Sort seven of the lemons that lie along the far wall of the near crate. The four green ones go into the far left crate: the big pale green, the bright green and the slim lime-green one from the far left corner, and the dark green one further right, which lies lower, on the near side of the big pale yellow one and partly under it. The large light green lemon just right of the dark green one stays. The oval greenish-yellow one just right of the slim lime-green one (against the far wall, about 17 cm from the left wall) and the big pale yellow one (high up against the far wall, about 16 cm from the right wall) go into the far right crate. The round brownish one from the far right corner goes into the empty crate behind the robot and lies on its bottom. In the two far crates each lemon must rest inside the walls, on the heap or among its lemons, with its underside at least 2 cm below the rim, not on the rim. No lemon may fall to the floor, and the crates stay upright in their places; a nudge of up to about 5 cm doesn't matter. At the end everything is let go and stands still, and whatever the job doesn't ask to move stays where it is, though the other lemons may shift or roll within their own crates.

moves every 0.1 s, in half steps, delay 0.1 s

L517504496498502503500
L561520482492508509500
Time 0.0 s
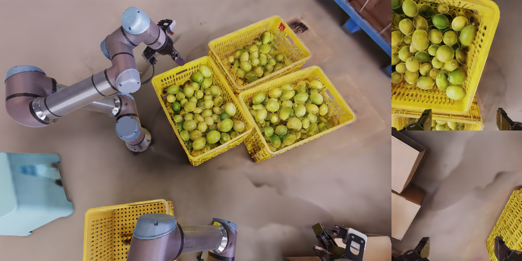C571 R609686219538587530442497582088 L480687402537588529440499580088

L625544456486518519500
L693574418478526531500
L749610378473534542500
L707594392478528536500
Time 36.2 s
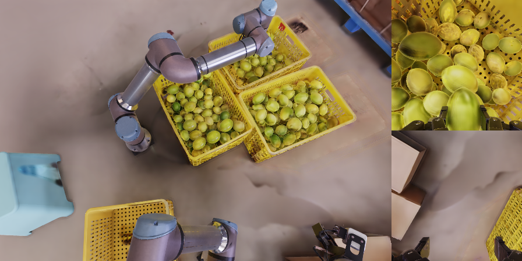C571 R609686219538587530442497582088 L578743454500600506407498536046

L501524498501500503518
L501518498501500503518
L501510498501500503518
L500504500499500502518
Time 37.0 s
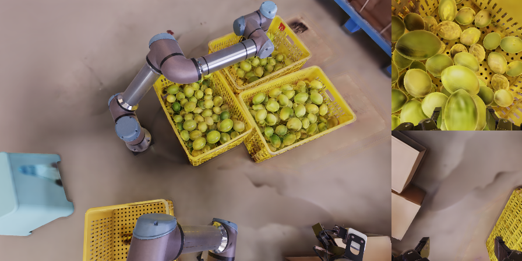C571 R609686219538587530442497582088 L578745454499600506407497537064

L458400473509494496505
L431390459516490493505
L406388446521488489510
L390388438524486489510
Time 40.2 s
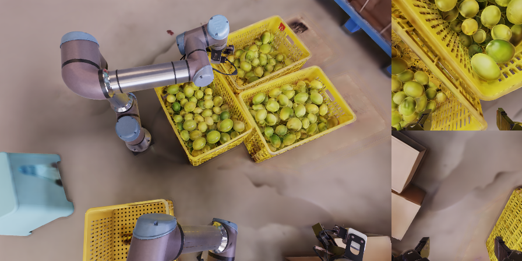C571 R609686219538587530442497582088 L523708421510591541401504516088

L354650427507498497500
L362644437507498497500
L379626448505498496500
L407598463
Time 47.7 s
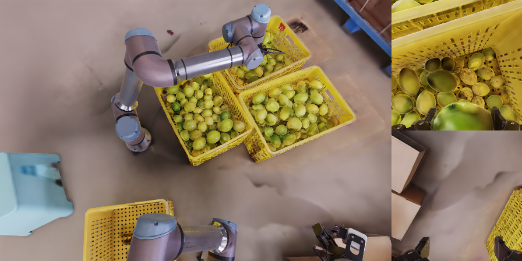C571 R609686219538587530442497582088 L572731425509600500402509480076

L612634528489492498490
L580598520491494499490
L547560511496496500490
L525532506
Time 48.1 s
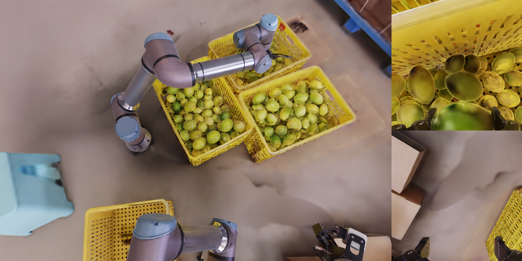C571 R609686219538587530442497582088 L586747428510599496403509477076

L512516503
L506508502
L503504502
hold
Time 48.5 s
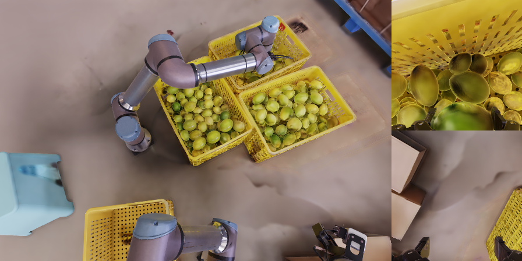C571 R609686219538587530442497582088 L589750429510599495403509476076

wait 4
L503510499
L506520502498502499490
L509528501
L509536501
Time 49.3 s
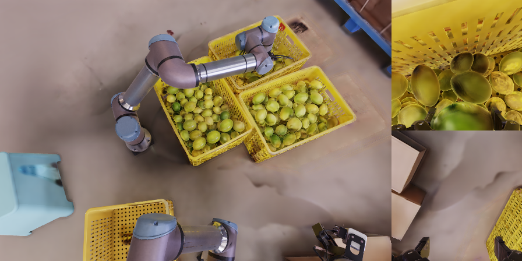C571 R609686219538587530442497582088 L589751429511599495403509476076

L506534502
L503532499
L500524500500500500514
L500518500500500500513
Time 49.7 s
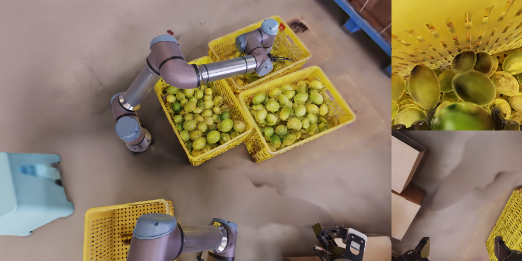C571 R609686219538587530442497582088 L590755429511599494403509476075

L498510499500500500513
L498504499500500500513
L497484501499500502513
L497466501
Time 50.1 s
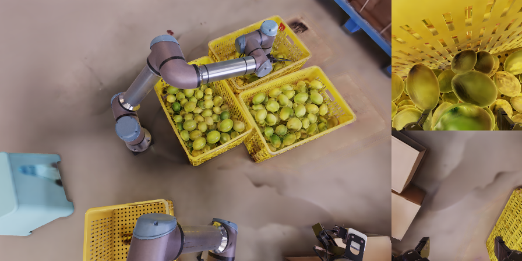C571 R609686219538587530442497582088 L590756429511599494403509476088

L486438500503498499500
L477414500505498496500
L442396494515492488495
L412388490523488482495
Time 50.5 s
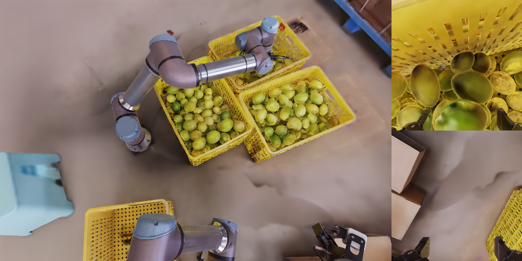C571 R609686219538587530442497582088 L588748430512599496404510476088

L386386483530482474491
L370384477535480470491
L360386475538478470490
L390414480529484476491
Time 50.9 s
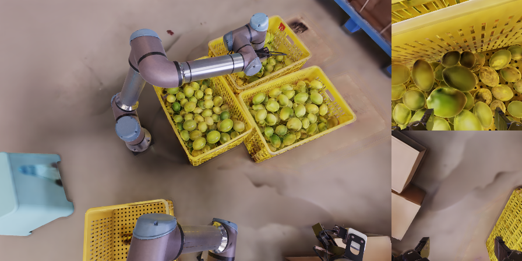C571 R609686219538587530442497582088 L575735428522597509407523471081

L387414481529482476494
L384412481530482474491
L373402480534480472494
L363394478535480470492
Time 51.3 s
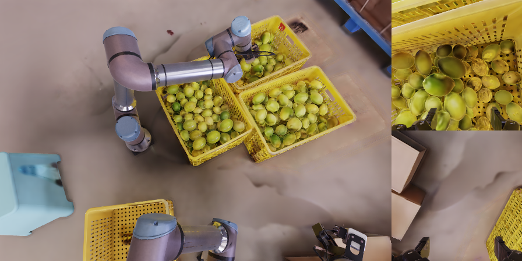C571 R609686219538587530442497582088 L563725426529593522412535468075

L357388476536478469492
L389414482529484476492
L399422484526484478493
L408430485524486480495
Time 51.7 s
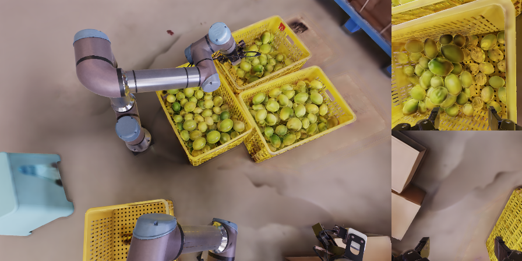C571 R609686219538587530442497582088 L547713423538585537420550468068

L431448490518490486500
L452462494512492489500
L472478496507496493500
L485488498
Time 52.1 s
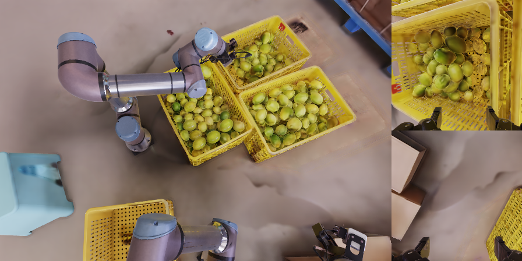C571 R609686219538587530442497582088 L538706422541579546425558468064

L492494497
L497496498
hold
hold
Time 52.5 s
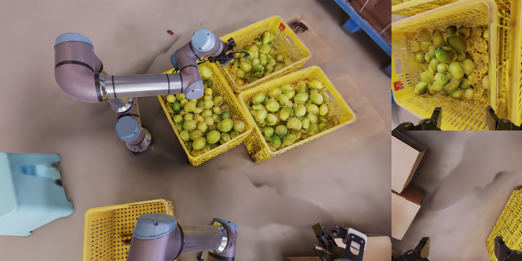C571 R609686219538587530442497582088 L537705422542578547426559468064

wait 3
L492506497
L467522493502498501500
L431544485503498499500
L392570477504496498500
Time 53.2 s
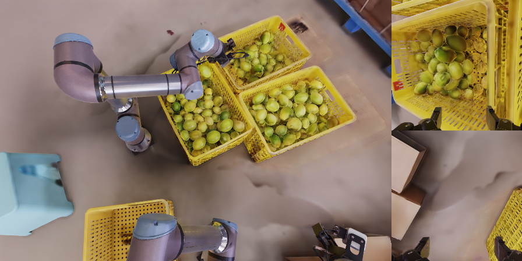C571 R609686219538587530442497582088 L535707421542578547426559468064

L360594471505496496500
L338610469508496495500
L333616468508496495500
L346610471508496495500
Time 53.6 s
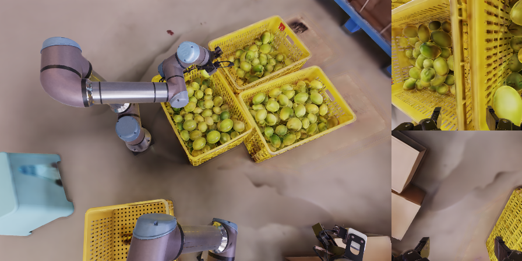C571 R609686219538587530442497582088 L518718417542576550427561469064

L376590479505498496500
L417562486
L449538491
L474520496
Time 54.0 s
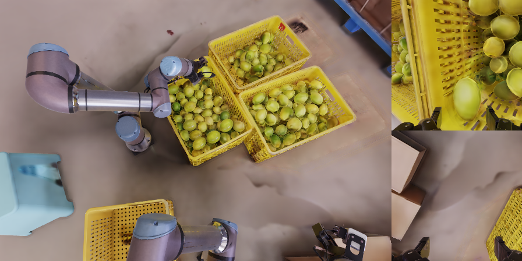C571 R609686219538587530442497582088 L504728415543574552429563469064

L487510499
L494504498
hold
hold
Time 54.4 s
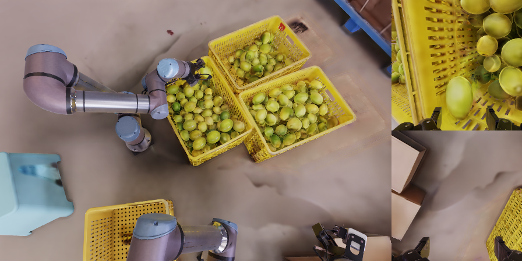C571 R609686219538587530442497582088 L502729415543574552429563469064

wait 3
L508506505
L512512510
L519518514
L523522519
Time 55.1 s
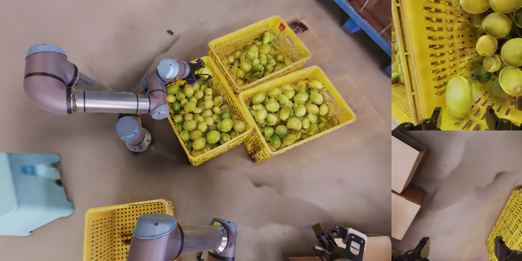C571 R609686219538587530442497582088 L503730415543574552429563469064

L525526520
L524528522
L522528521
L521530523
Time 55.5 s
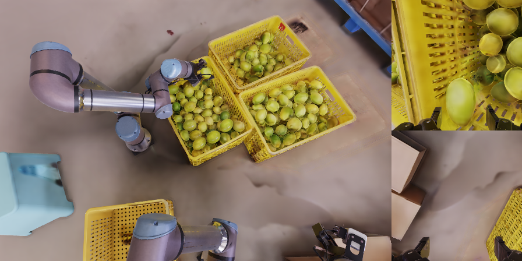C571 R609686219538587530442497582088 L505733417543574552429563469064

L518526521
L517524518
L515522517
L514520516
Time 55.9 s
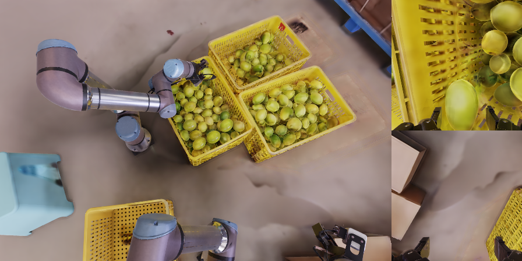C571 R609686219538587530442497582088 L508736420543574552429563469064

L512518515
L511516512
L510510511500498500488
L509506508500498500488
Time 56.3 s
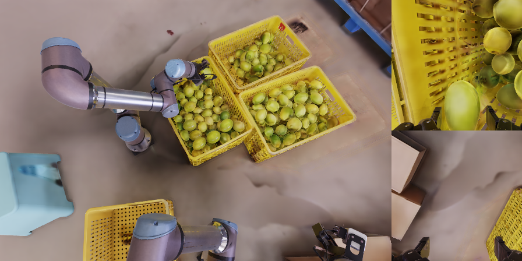C571 R609686219538587530442497582088 L509738422543574552429563469064

L508502505500498500460
L506500506500498500460
L503500502500500500460
L502500501500500500460
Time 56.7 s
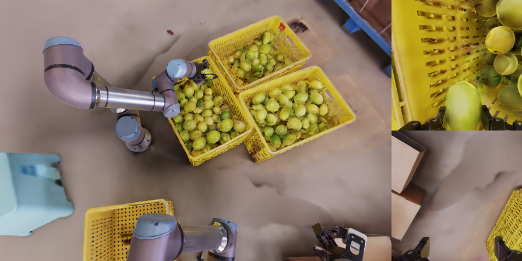C571 R609686219538587530442497582088 L510739422543574552429563469046

L499490497500500500460
L498480492500500500460
L497466486500500500460
L497456482
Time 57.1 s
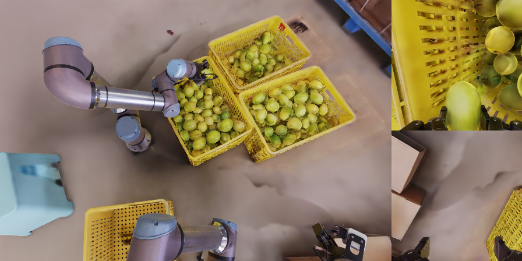C571 R609686219538587530442497582088 L510738422542574552428563469046

L496440481
L497426479
L496398483
L497374486498498499490
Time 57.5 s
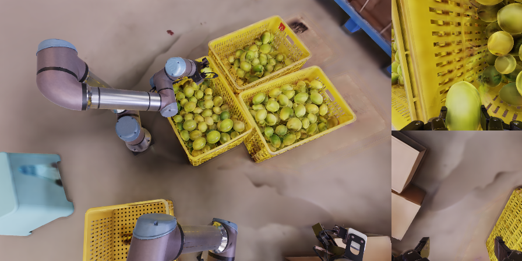C571 R609686219538587530442497582088 L509731419542574552428563469046

L496364491493492500490
L497362493488484500490
L498396496488486500490
L498430499491488499490
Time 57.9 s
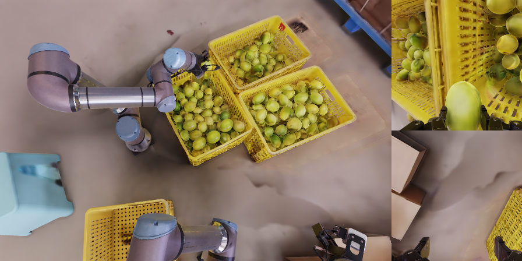C571 R609686219538587530442497582088 L509715418540576552430562465046

L498460499494494498490
L500480500
L500490500
L500494500
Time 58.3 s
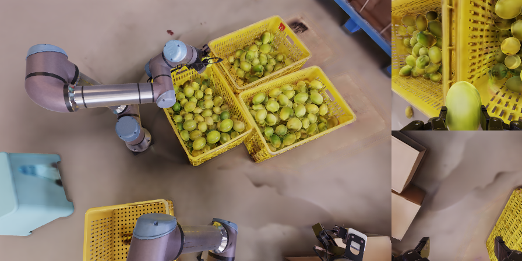C571 R609686219538587530442497582088 L509710418539577551431561462046

L500496500
hold
hold
hold
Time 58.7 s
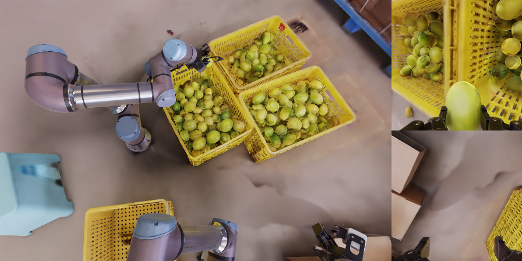C571 R609686219538587530442497582088 L509709418540577550431561461046

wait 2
L508498503
L527492510499498502490
L555482521496496502490
L593474537493492503490
L631470554492490502490
L667474572489488503490
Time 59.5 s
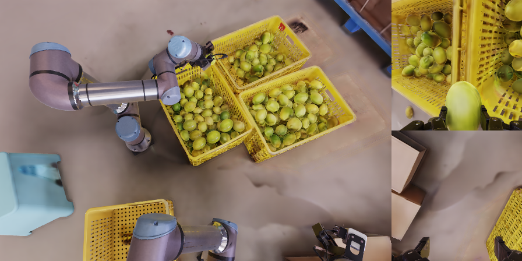C571 R609686219538587530442497582088 L515707420538578550431560459046

L698484591487486501490
L722502609485484502490
L736526625485482502490
L682530601487486501490
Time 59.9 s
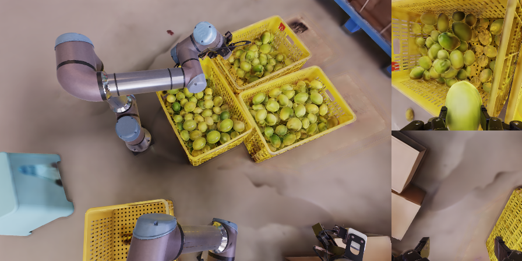C571 R609686219538587530442497582088 L537704430535580548433558453046

L683554611486484503490
L682578619486484503490
L693602633485482502490
L650590606489486503490
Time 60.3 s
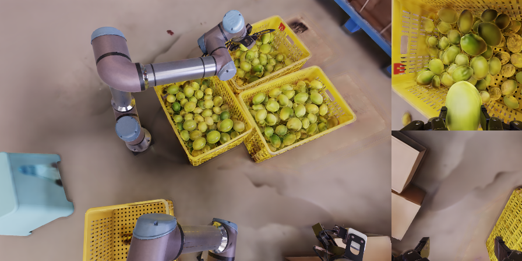C571 R609686219538587530442497582088 L564711446531584545437554444046

L643606611487486501490
L631618608487486501490
L624630611487486501490
L611632605489488503490
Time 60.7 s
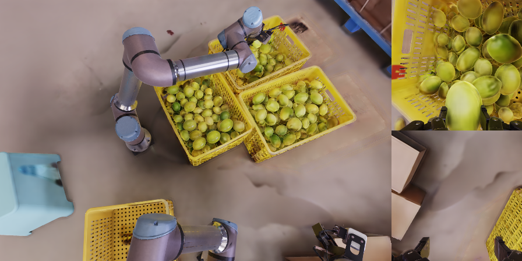C571 R609686219538587530442497582088 L579721458528586543440551439046

L589622591490490501490
L563596568492492502490
L539566543494494501490
L522542526
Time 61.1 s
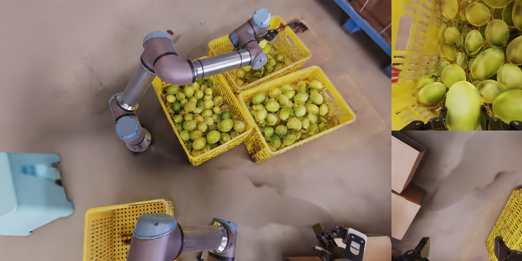C571 R609686219538587530442497582088 L591735469526588541442548434046

L511524512
L504514505
L501510503
L500508500
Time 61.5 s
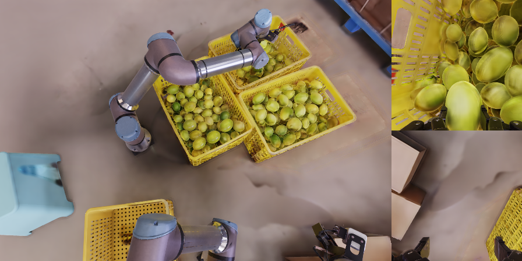C571 R609686219538587530442497582088 L593739471525588540443547433046

L500506500
hold
hold
hold
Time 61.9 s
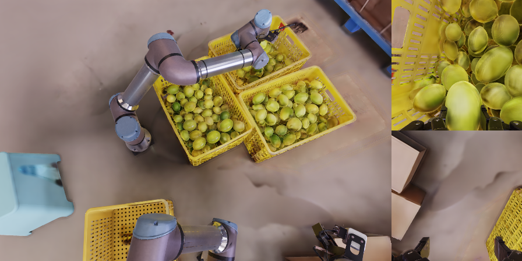C571 R609686219538587530442497582088 L593739471525588540443547432046

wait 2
L504506500
L508514503
L512520503
L516526505
L514526504
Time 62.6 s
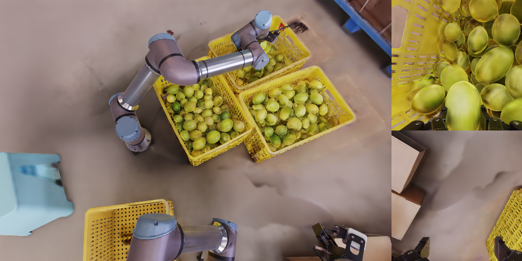C571 R609686219538587530442497582088 L594741472525588540443547432046

L511524502
L507522500
L504520500
L503516499501500498518
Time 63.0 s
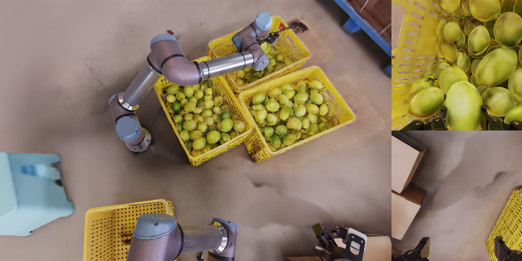C571 R609686219538587530442497582088 L595744472525588540443547432046

L501512498500500500518
L501506498500500500518
L501502498500500500518
L499486494500500500518
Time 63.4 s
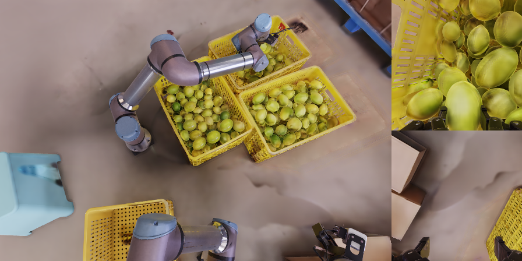C571 R609686219538587530442497582088 L595745472525588540443547432060

L495470490
L488444478
L482418468502502501500
L468402442502506504500
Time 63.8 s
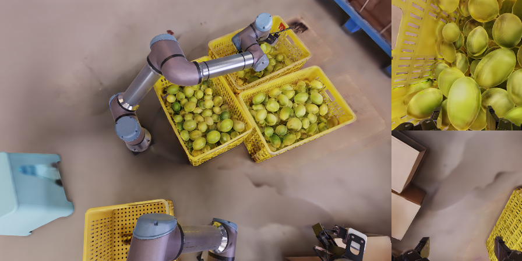C571 R609686219538587530442497582088 L594743471525588540443547432064

L457396418501508506500
L446392398502512508506
L439390383502514508506
L434390376503514511509
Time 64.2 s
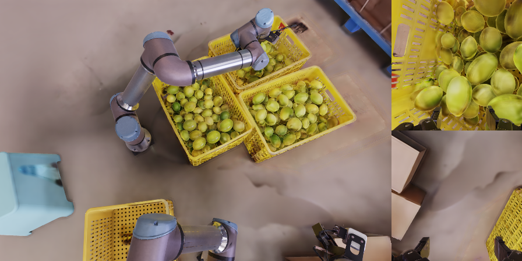C571 R609686219538587530442497582087 L590731462524589540440546434064

L432390372503514511508
L433390370503514511507
L447414400502512508505
L447414400502512508500
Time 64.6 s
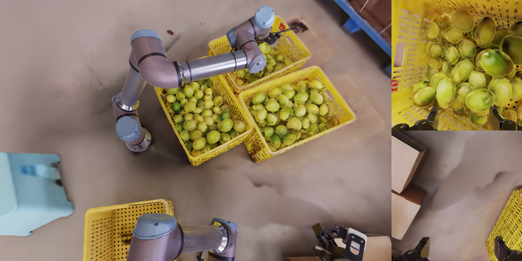C571 R609686219538587530442497582087 L583718447523589539435544438072

L445414399502512508505
L442406390502512508500
L442406390502512508500
L445412397502512508500
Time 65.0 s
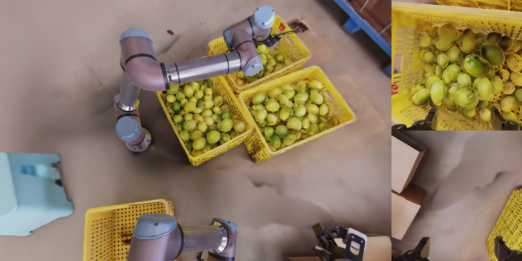C571 R609686219538587530442497582087 L576708435521590538430541442075

L458434424500508507500
L471456449501506506500
L482474472
L491486485
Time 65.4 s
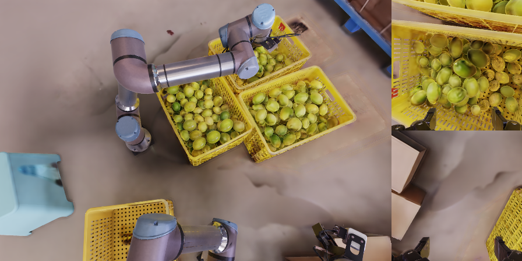C571 R609686219538587530442497582087 L571700425520590538427539445077

L495492492
L498494496
L498496499
hold
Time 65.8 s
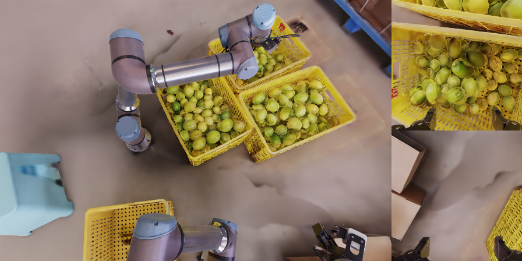C571 R609686219538587530442497582087 L570698423520590538426539445077

hold
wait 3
L498506485
L494516442
L482532378496502502500
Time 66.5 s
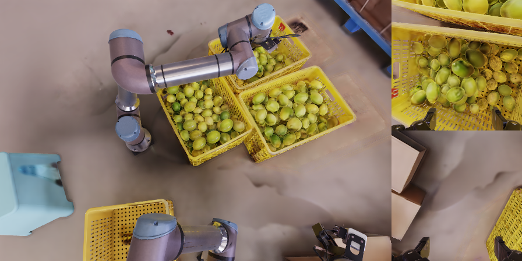C571 R609686219538587530442497582087 L570698423520590538426539445077

L464552310495504504500
L436574252496506507500
L441564293497504505500
L413580273498506506500
